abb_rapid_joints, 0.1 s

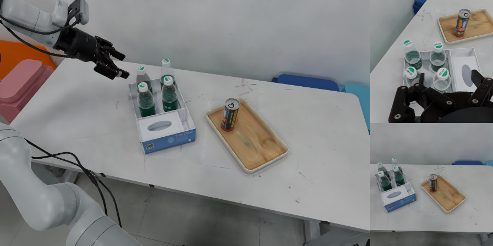R joints 42 8 208 -100 -60 -102 -3, 400 275 280, 56 -45 -70, -63 -78 0, 84. Camera 17 -214 767, 50 35 -80, 56 -83 -1
MoveAbsJ [42.1,7.8,207.8,-99.8,-59.6,-101.9,-2.6], vmax, fine, tool0;
g_MoveTo 84.2;

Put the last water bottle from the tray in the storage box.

Stop;
